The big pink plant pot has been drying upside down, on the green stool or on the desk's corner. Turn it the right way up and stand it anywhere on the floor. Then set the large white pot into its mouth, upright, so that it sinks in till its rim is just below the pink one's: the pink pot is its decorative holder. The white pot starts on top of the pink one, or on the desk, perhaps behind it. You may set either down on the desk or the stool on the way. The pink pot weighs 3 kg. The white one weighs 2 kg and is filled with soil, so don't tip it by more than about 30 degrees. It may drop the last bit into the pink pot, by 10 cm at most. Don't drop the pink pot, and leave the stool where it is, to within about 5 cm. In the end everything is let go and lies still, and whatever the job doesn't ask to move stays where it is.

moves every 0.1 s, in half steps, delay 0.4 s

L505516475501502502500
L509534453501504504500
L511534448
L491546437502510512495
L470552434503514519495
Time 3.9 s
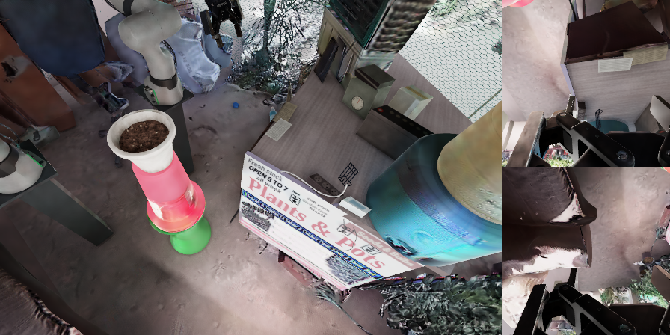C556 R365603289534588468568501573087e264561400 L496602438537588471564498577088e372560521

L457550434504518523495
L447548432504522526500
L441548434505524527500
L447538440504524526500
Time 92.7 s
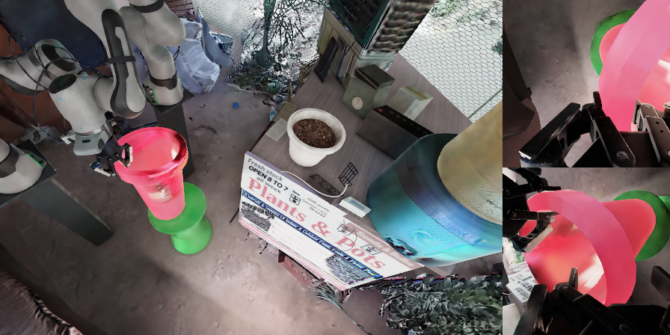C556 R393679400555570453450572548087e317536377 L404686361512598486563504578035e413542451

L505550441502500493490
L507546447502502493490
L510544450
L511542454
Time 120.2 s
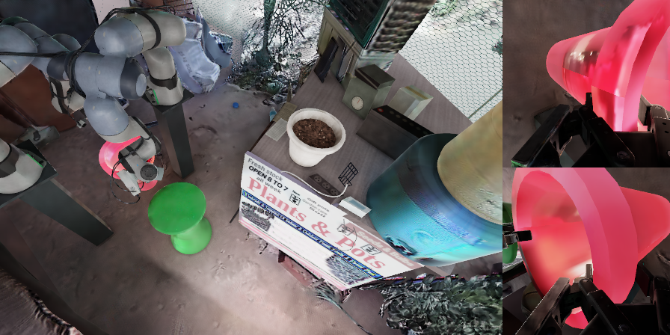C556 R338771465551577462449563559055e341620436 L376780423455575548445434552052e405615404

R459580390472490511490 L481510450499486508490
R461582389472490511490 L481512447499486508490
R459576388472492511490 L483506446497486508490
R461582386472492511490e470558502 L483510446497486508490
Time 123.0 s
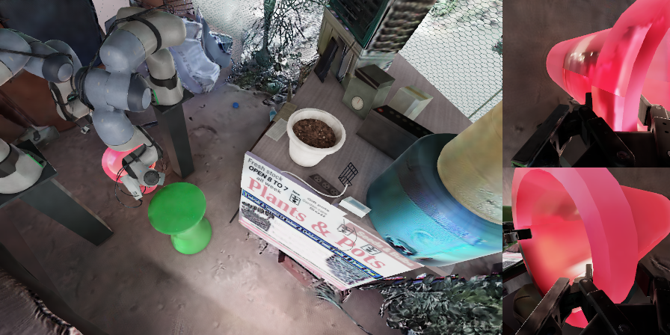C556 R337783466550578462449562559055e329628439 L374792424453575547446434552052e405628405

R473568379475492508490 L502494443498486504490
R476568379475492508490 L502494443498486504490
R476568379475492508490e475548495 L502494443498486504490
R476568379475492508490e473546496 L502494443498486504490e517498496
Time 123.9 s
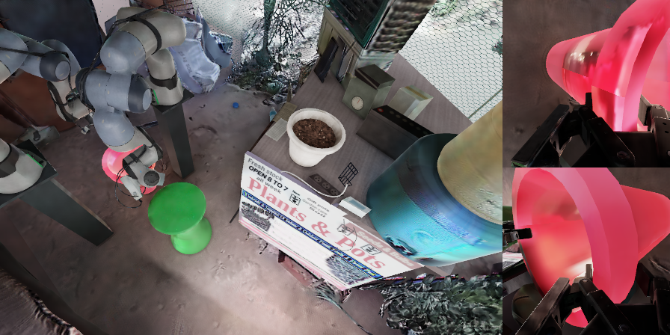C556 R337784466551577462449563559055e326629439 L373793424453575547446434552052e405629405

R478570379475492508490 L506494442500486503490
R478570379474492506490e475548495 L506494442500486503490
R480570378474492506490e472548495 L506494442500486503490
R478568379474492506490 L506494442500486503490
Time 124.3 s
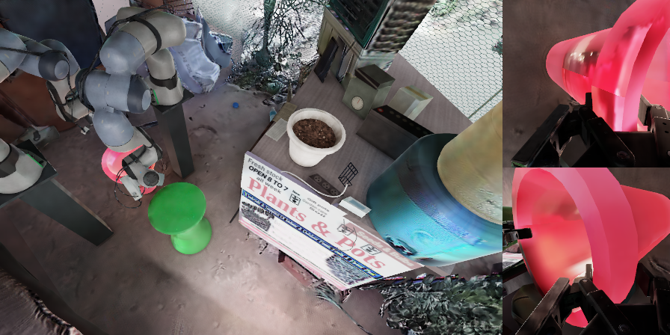C556 R336785466550577462448562559055e325629440 L372794424453575547446433552052e404630405

R478568379475490508490 L507494444500486503490
R480568378475492508490 L507494444500486503490
R481568379475492508490 L509494443498486504490
R483568378475492508490 L509494443498486504490
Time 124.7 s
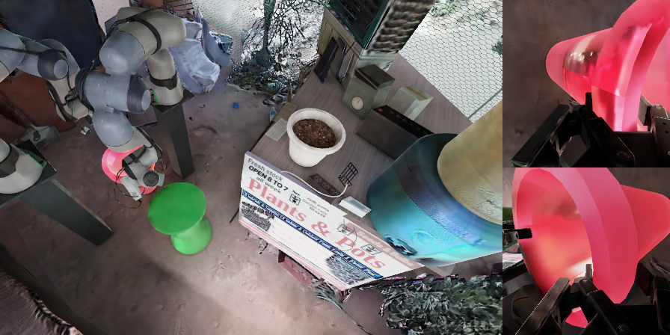C556 R336785466550577461449563559055e324629440 L372794424453575547447433552052e404630405

R483568378475492508490 L509494443498486504490
R483568378475492508490 L509494443498486504490
R481568377475492508490 L509494443498486504490
R483568378475492508490 L509494443498486504490
R483568378475492508490 L509494443498486504490
R483568378475492508490 L509494443498486504490
R483568378475492508490 L509494443498486504490
R483568378475492508490 L509494443498486504490
R483568378475492508490 L509494443498486504490
R481568377475492508490 L510494441498486504490
R483568378475492508490 L510494441498486504490
R500500500500500500490 L500500500500500500490
hold
R498492491 L500500494
R494496456490496501490 L511502470497494497490
R483518409481492503490 L520506441492490497490
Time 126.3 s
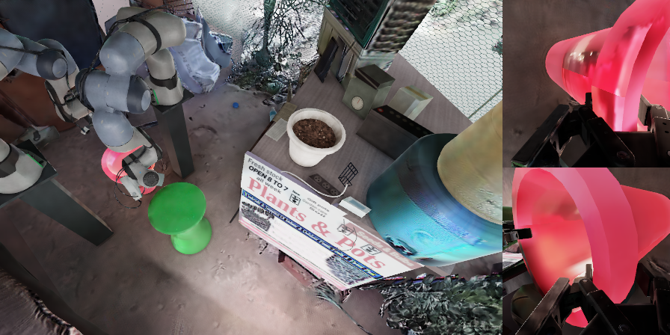C556 R336785467550578462448562559055e323628440 L372794425453574548447433552052e404630405

R471546364471488506490 L528510413488486495490
R448584300459488511460 L534498398486486496460
R439652228451494513462e506560495 L539498401485486497460e542484488
R456672238459500514476 L532492439491492502460
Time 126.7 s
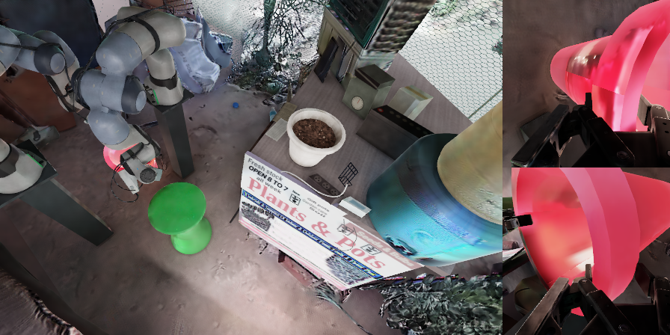C556 R341774487552580471454555570051e323623441 L368793437455571555451429551051e400631406

R473660274468504512491 L525492476497494503464
R482648300472508511500 L522496495498500504468
R483644310475508511500 L518496500497504505469
R481644311475510511500 L518496500497504505469
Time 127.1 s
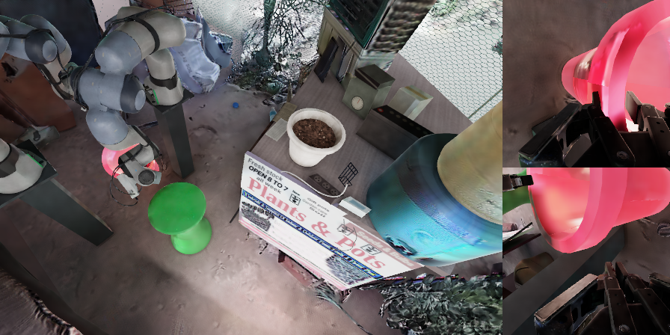C556 R338762493555579474450557565004e322614441 L369794427455575549446434552034e400630406

R479638321476510512500 L518496500497504505490
R475622348478508511500 L517498501498504504490
R475596382482504510500 L512498505500504503471
R475568416485502505500 L507500505500504500473
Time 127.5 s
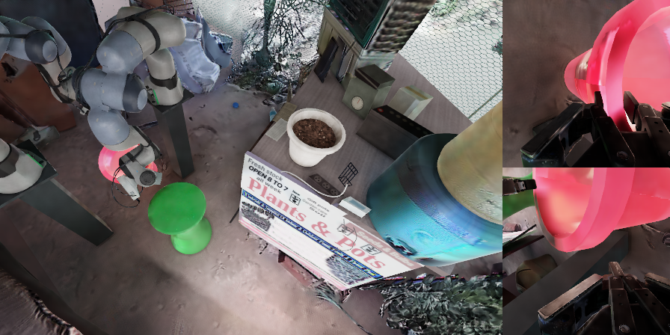C556 R339765487555578472449559563000e322615441 L370793425454575548444434550031e402629406

R500500500500500500500 L500500500500500500481
R500500500 L500500500500500500490
R495508485 L502504499
R490518469493498501500 L504508499
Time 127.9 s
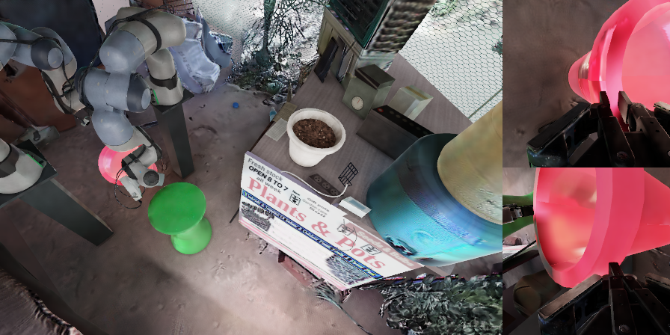C556 R338776475551579467448559562000e324620441 L373793422452575546446434552014e405628405

R487524464493498501500 L504510502
R489524462493498501500 L502510506
R489524462493498501500 L503512510
R489522462493498501500 L502514514
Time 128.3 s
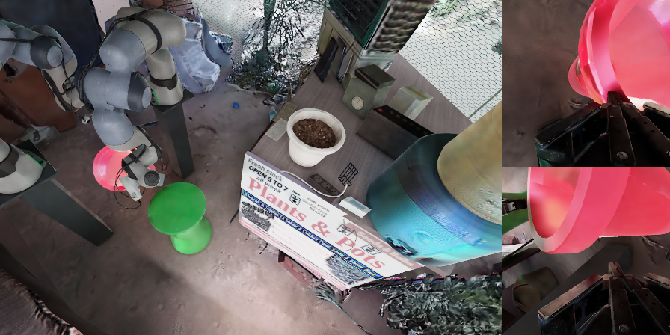C556 R339773479551580469449557564000e324619441 L373791421452575545446434552000e406627405

R490522467493498501500 L501514517
R493518477 L499516508
R497512490 L498514494
R497504500 L498510486
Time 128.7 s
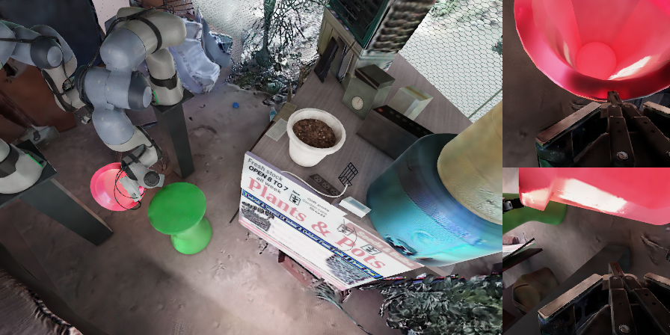C556 R338774478551580469449558564000e324619441 L373790420451575545446434552000e406626404

R501498507 L497508481
R501496510 L499508483
R499496508 L499508490
R498496507 L502506499
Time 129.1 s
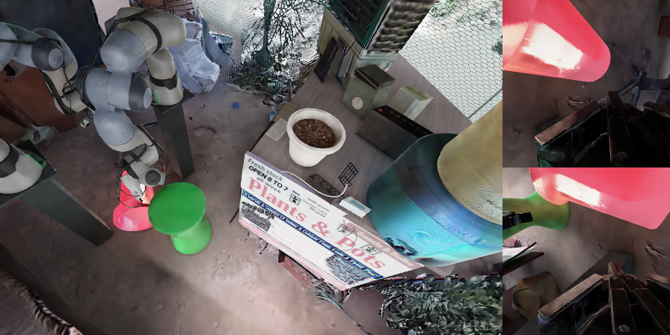C556 R337776474551579466448559562000e324620441 L373791424452574546446433551000e406627405

R498498504 L503504503
L503502503
hold
hold
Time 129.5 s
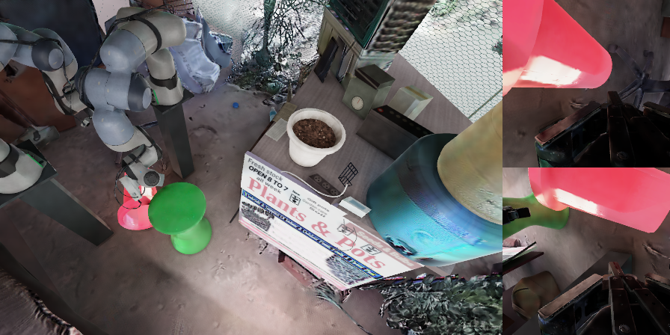C556 R338776474551580467448559562000e324621441 L373792421452575545446434553000e405628405

hold
hold
hold
hold
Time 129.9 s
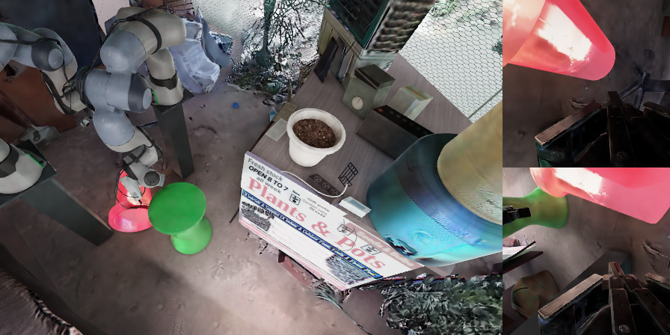C556 R337776475551580467448559562000e324621441 L373793422452575545446434553000e405628405

L509474498500500500514
L516450494500500500512
L526422491500500500533
L536398490500500500521
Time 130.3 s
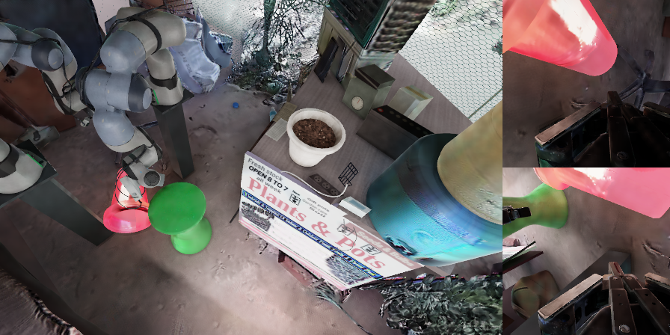C556 R337776475551580467448559562000e324621441 L373793422452575545446434552000e405628405

L540382495501498502520
R503508482497502505514 L547376497503494503528
R506514464492504512500 L552374503504490505520
R507522447489506515500 L556380504502486506521
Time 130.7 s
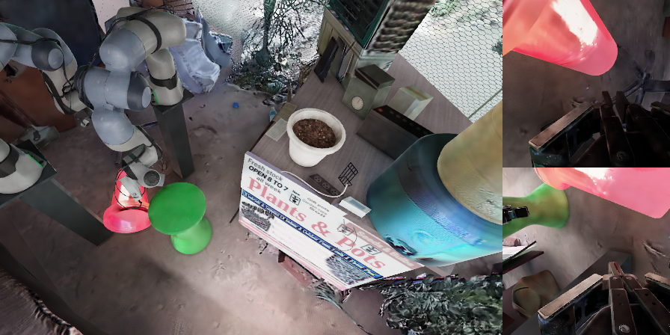C556 R337776475551579467448559562000e324621441 L374790420453576545445435553020e406625404

R508530423485512523500 L562386505502480506519
R503536405483516530500 L566394504501474507509
R497538400483518536500 L565402502499470508509
R491536397484520540500 L567408501499466511507
